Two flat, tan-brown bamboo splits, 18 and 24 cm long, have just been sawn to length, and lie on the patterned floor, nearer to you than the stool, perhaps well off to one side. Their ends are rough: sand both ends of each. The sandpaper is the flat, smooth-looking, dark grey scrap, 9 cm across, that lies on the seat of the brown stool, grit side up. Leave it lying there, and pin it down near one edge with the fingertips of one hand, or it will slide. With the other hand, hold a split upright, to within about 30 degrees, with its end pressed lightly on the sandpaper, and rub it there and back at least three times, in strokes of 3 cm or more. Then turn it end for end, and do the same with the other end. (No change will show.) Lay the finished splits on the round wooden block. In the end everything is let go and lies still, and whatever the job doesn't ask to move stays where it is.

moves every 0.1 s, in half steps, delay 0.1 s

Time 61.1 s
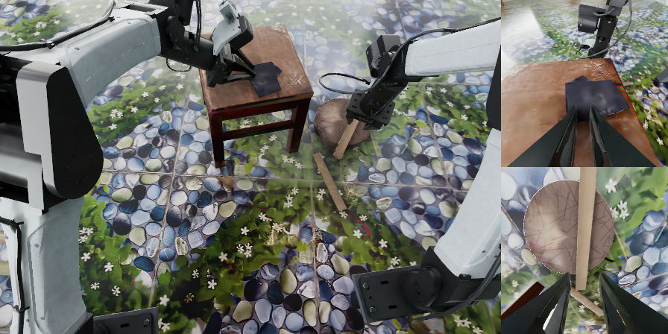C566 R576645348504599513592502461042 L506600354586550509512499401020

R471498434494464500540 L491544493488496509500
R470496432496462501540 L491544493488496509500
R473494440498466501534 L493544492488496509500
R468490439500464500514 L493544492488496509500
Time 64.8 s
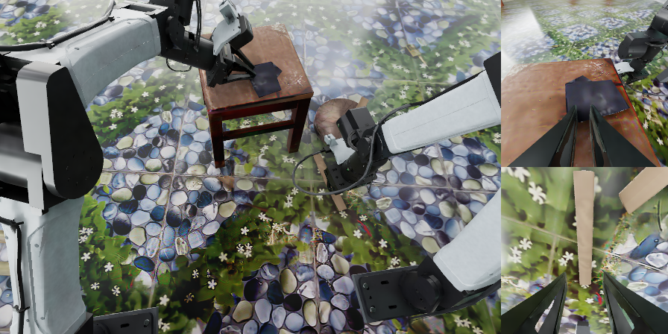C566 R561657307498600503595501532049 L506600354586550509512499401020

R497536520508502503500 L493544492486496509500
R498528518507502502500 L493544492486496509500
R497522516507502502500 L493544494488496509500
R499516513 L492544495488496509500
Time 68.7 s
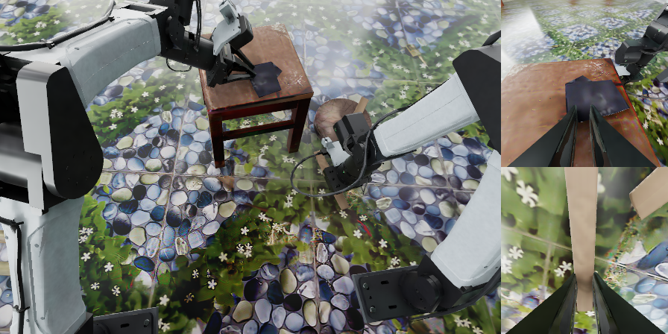C566 R561659310496600506595502531024 L506600354586550509512499401020

R510354531510498526490 L493544492486496509500
R506364521510492532490 L493544492486496509500
R499368520514486537490 L491544493488496509500
R488368526519480540490 L491544493488496509500
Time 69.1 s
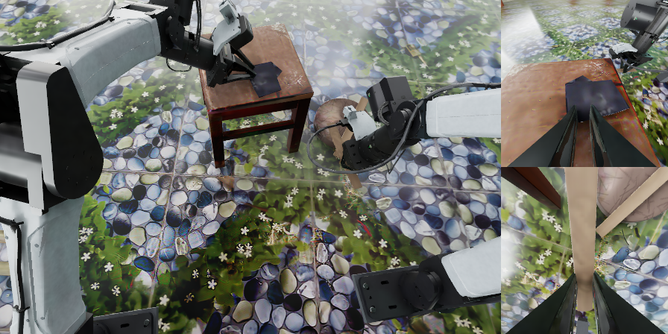C566 R563637316484597515595511530024 L506600354586550509512499401020

R480366533524476540490 L493544492486496509500
R473368540528472541490 L493544492486496509500
R468370540532470539490 L493544492486496509500
R461376538534468538490 L491544493488496509500
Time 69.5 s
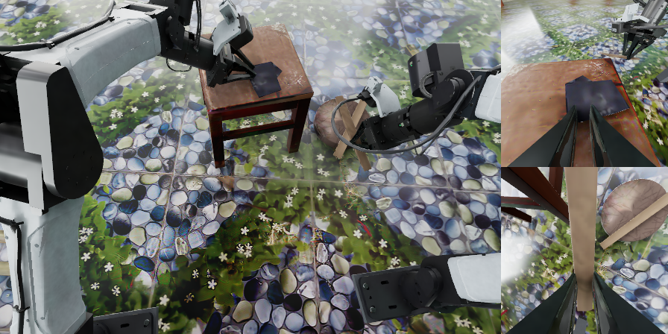C566 R562619322465591523588524540024 L506600354586550509512499401020

R459378537533468537490 L491544493488496509500
R455382539535466536490 L493544492486496509500
R454386541537466535490 L493544492486496509500
R450394538537464535490 L493544492486496509500
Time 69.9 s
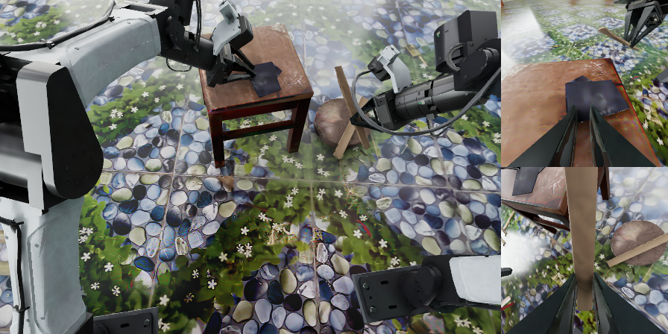C566 R557605327447580529577531556024 L506600354586550509512499401020

R448400537537464535490 L491544493488496509500
R445410536534464534490 L491544493488496509500
R443420535534464534490 L493544492486496509500
R441426535534462534490 L493544492486496509500
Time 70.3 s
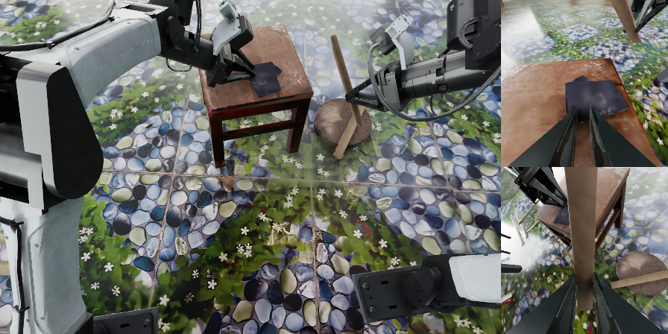C566 R550593332432566530562532572024 L506600354586550509512499401020

R437426537537460535490 L491544493488496509500
R432428534539460534490 L491544493488496509500
R431428533539460536490 L493544492488496509500
R432434528538460537490 L493544492486496509500
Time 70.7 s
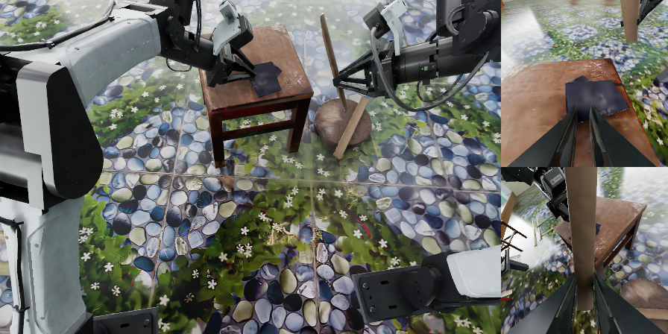C566 R542588337418552524544530585024 L506600354586550509512499401020

R432436530538460537490 L491544493486496509500
R433442526538460537490 L491544493486496509500
R434446523536458538490 L491544493488496509500
R435450520536458540490 L493544494488496509500
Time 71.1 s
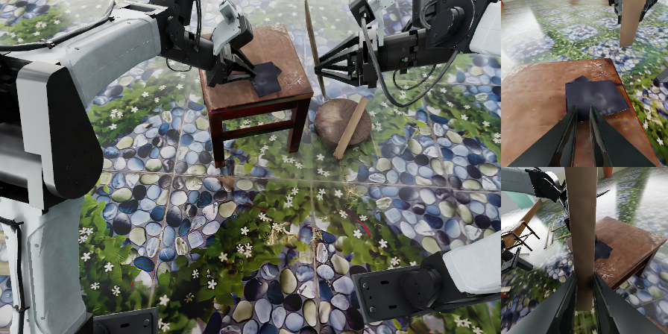C566 R531584341407535512521523595024 L506600354586550509512499401020

R436454518535460540490 L493544492488496509500
R434462512529460538490 L493544492486496509500
R436464512526464535490 L491544493486496509500
R443466513524468529490 L491544493486496509500
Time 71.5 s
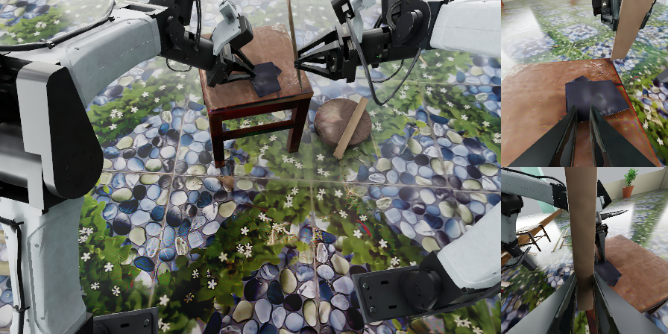C566 R522584343402521499503516599024 L506600354586550509512499401020

R466468506519478523490 L493544492488496509500
R474472506515484518490 L492544495488496509500
R480478503511488513490 L493544492486496509500
R478484504509490512490 L493544492486496509500
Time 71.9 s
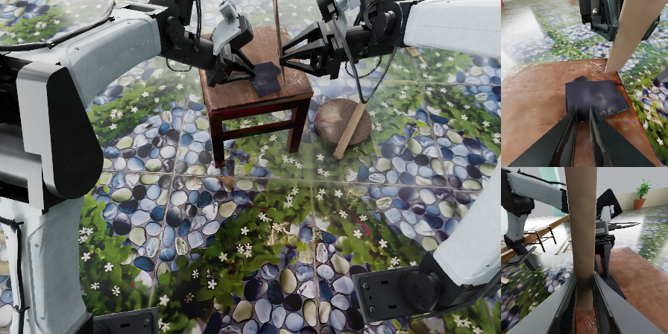C566 R516583344401513490491509599024 L506600354586550509512499401020

R479490506505490509490 L493544492486496509500
R481490505505490509490 L491544493486496509500
R483490506503492507490 L491544493488496509500
R484490502503492507490 L493544494488496509500
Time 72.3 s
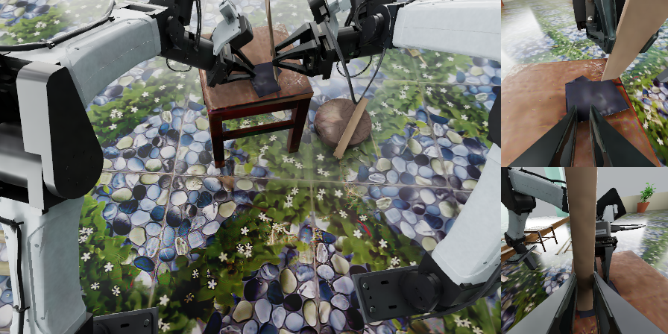C566 R513585345402512487488507599024 L506600354586550509512499401020

R484488502503492507490 L493544492486496509500
R488486502505494507490 L491544493486496509500
R493482505505496507490 L491544493486496509500
R497480503505496507490 L493544492488496509500
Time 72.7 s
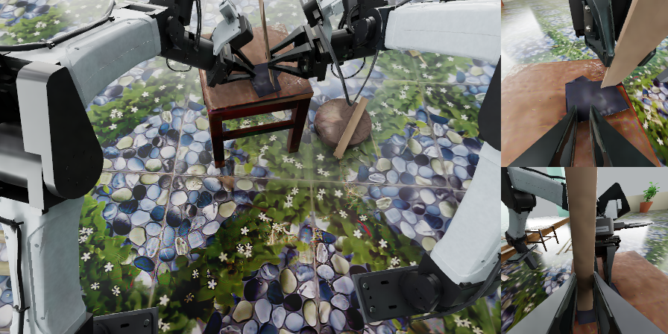C566 R511586345402512486486507599024 L506600354586550509512499401020

R497480503502496506490 L492544495488496509500
R499482503502496506490 L493544492486496509500
R499482503502496506490 L493544492486496509500
R498486501 L493544492488496509500
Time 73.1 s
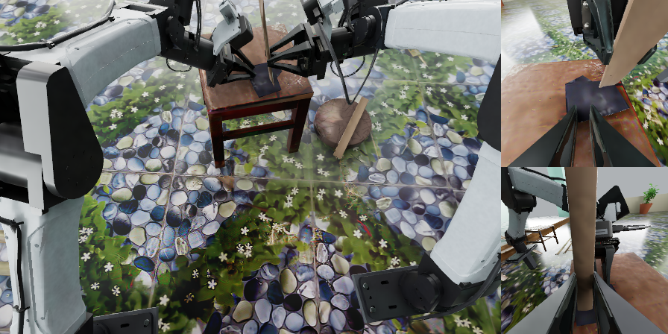C566 R511585345402511485486506599024 L506600354586550509512499401020

R499492498 L491544493488496509500
L491544493486496509500
L491544493486496509500
L493544492486496509500
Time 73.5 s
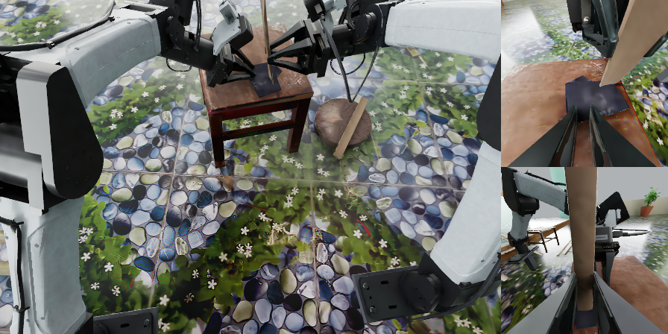C566 R511584345402510484484505599024 L506600354586550509512499401020

L493544494488496509500
R498514501 L492544495488496509500
R496530500 L491544493488496509500
R496538500 L493544492486496509500
R497544497 L493544492486496509500
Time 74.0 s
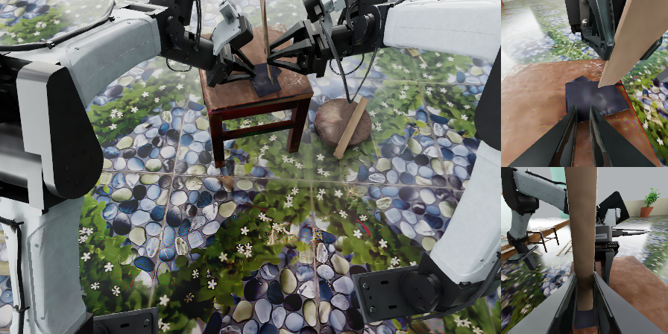C566 R511585346402509484484504599024 L506600354586550509512499401020

R499540496 L493544492486496509500
R500532496 L491544493488496509500
R498536511500502496490 L491544493488496509500
R495536526502504495490 L493544492486496509500
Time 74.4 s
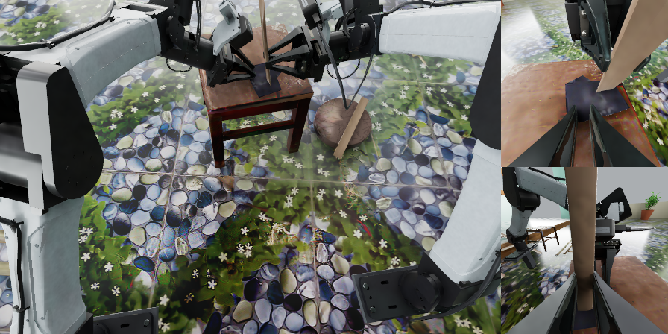C566 R511587345402508483483502599024 L506600354586550509512499401020

R492536546507506495490 L493544492486496509500
R491540561511508494490 L491544493486496509500
R492536563512510491490 L491544493486496509500
R494536558509510490490 L493544492488496509500
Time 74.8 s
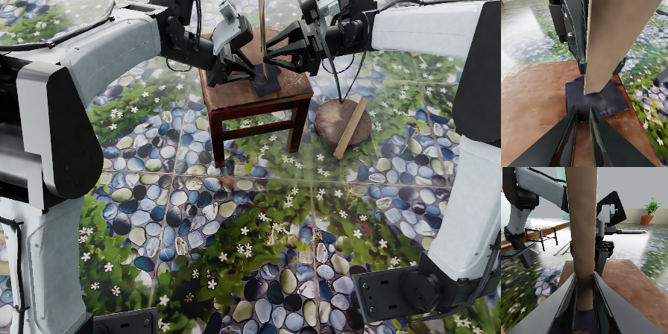C566 R509587351402505481481496598024 L506600354586550509512499401020

R503534520494510489490 L493544494488496509500
R510530488481508488490 L491544493488496509500
R515530456470506490490 L491544493486496509500
R517528433463504486490 L493544492486496509500
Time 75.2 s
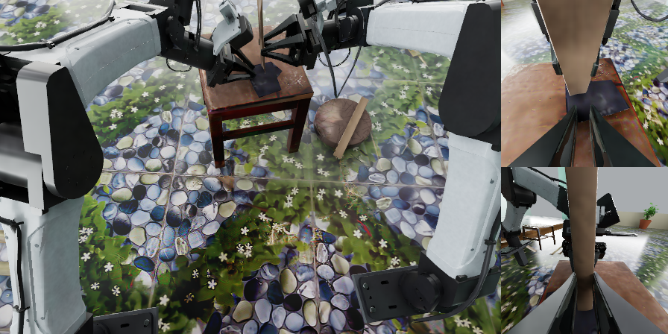C566 R509587353402504481481493598024 L506600354586550509512499401020

R516524436463506486490 L493544492486496509500
R514520446469506486490 L492544495488496509500
R504522483485508484490 L491544493488496509500
R497530520501510485490 L493544492486496509500
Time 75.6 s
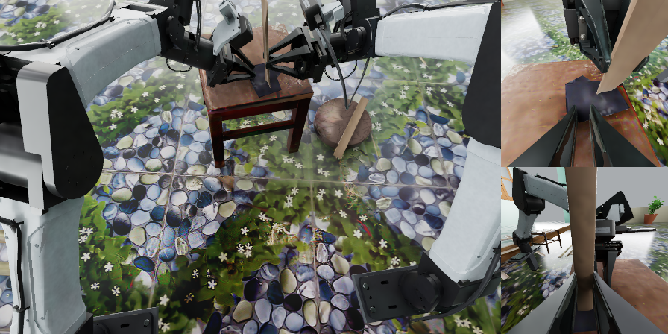C566 R511587345402503479480503598024 L506600354586550509512499401020

R491530550512512487490 L493544492486496509500
R488534571520512490490 L493544492486496509500
R490532568518512491490 L491544493488496509500
R493530560514510491490 L491544493486496509500
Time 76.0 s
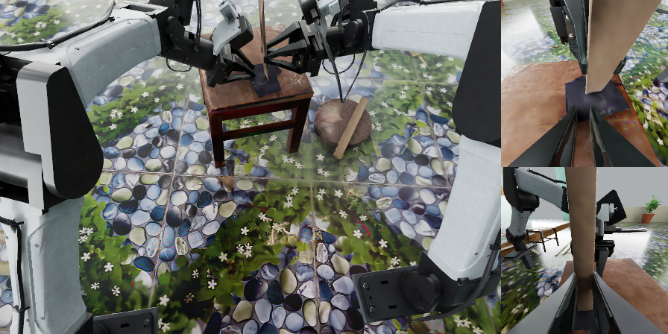C566 R509587351402505481481498598024 L506600354586550509512499401020

R501524519498508490490 L493544492486496509500
R508520486484506491490 L491544493486496509500
R514522452473504491490 L492544495488496509500
R519520431464502490490 L493544494488496509500
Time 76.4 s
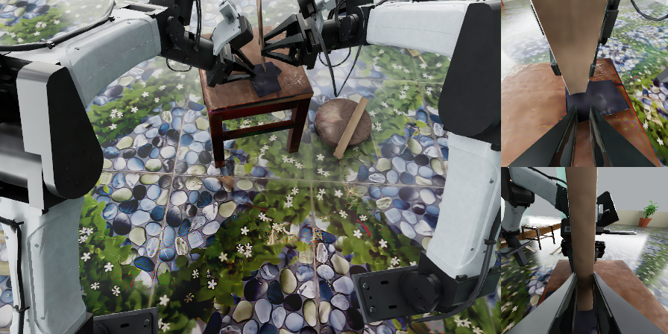C566 R509587354402505482481494598024 L506600354586550509512499401020

R516522434465504488490 L493544492488496509500
R513518444472504487490 L493544492486496509500
R504522481486508486490 L491544493486496509500
R496530517501510487490 L493544492486496509500
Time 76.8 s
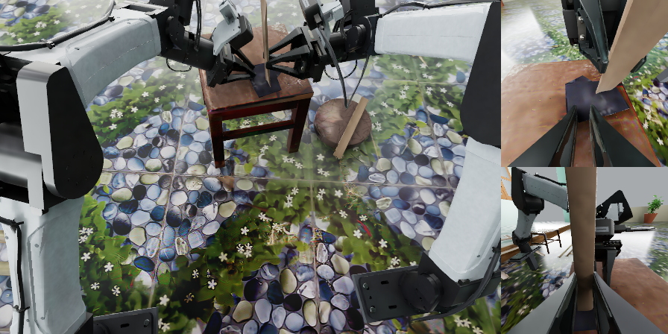C566 R511587346402503480480503598024 L506600354586550509512499401020

R492528548512512487490 L491544493486496509500
R487528571519514488490 L492544495488496509500
R489532573519512488490 L492544495489496511500
R493534560514510491490 L493544492488496509500
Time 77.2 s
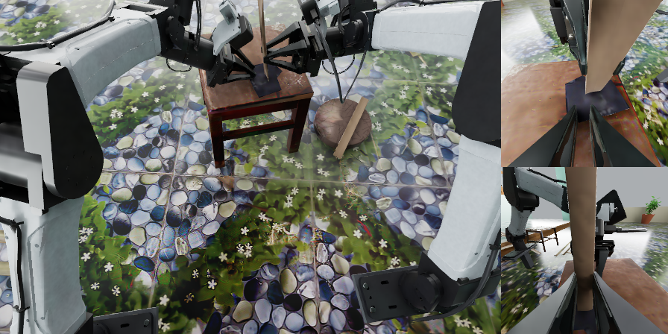C566 R509588352402506482482496598024 L506600354586550509512499401020

R501532519496508491490 L493544492486496509500
R510528481480506493490 L493544492486496509500
R516528451470504490490 L491544493486496509500
R517528432461504487490 L491544493486496509500
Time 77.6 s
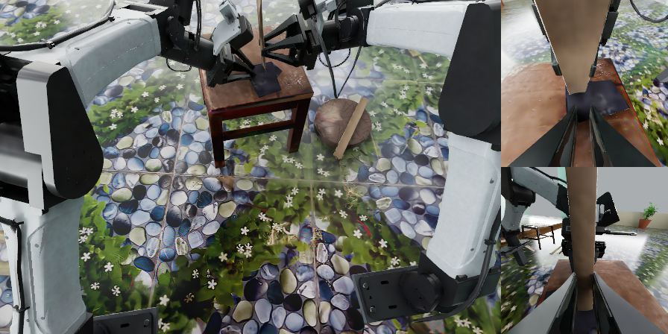C566 R509588354402505481481493598024 L506600354586550509512499401020

R514530437463504486490 L491544493488496509500
R512528442469504486490 L493544494489496511500
R504534481486508486490 L493544492486496509500
R497542514499510485490 L491544493486496509500
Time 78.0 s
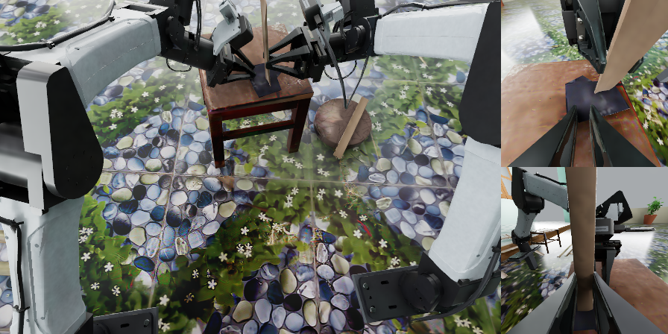C566 R511587346402503479479501598024 L506600354586550509512499401020

R492542546510512486490 L491544493486496509500
R488542569516514485490 L492544495489496511500
R488544571514514486490 L493544494489496511500
R492542559510514488490 L492544495488496509500
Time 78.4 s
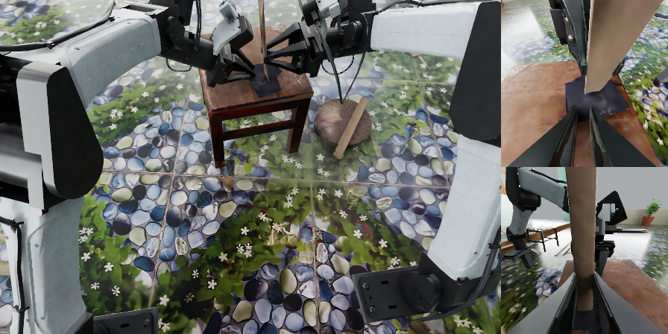C566 R509588351402504480480497598024 L506600354586550509512499401020

R501540519496510489490 L491544493486496509500
R507534491482508487490 L491544493486496509500
R511536468476506488490 L493544492486496509500
R513536456471506485490 L492544495488496509500
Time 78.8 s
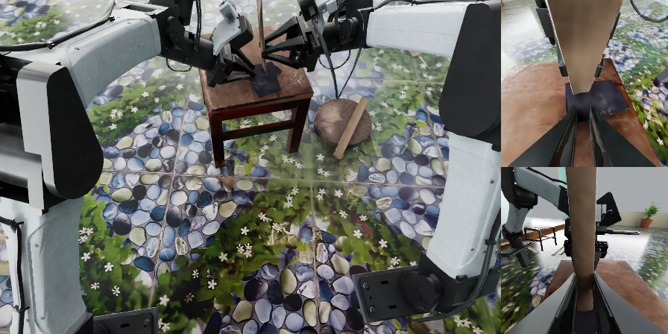C566 R509588353402503480480494598024 L506600354586550509512499401020

R513534450469506486490 L492544495489496511500
R510536460471506485490 L491544493487496511500
R510538464473508485490 L493544492486496509500
R508536469475508484490 L492544495488496509500
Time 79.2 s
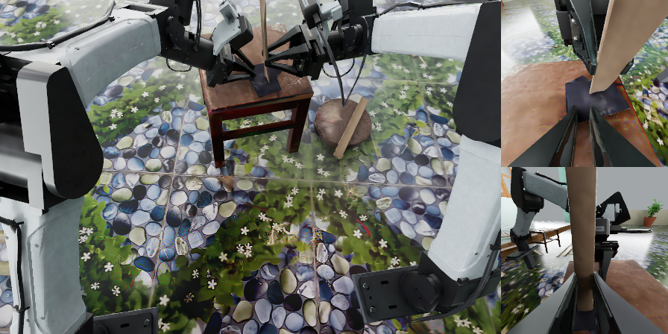C566 R510588347402502479479499598024 L506600354586550509512499401020

R508534469474508482490 L492544495489496511500
R504534477476508481490 L492544495489496511500
R501536487483510483490 L493544492486496509500
R500536496489510483490 L491544493486496509500
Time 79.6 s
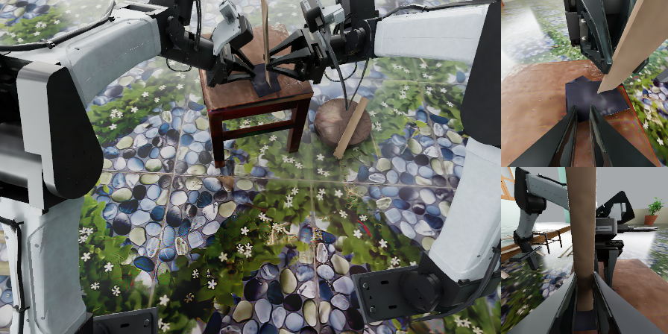C566 R511588345402502479479501598024 L506600354586550509512499401020

R498538501494512483490 L491544493486496509500
R498538505495512481490 L492544495489496511500
R497536503494510483490 L492544495489496511500
R497536503494510483490 L492544495489496511500
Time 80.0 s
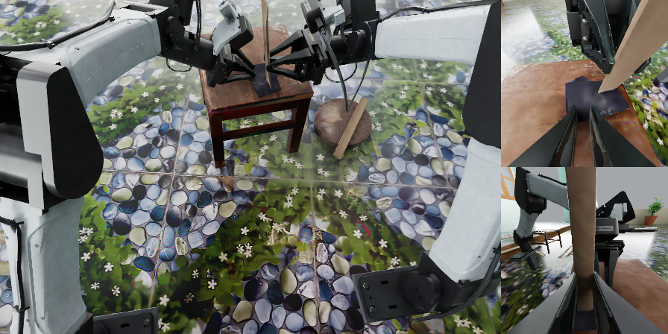C566 R511588345402502479479500598024 L506600354586550509512499401020

R498534505494510483490 L491544493488496509500
R498534505494510483490 L491544493488496509500
R500500500500500500490 L491544493486496509500
L493544492486496509500
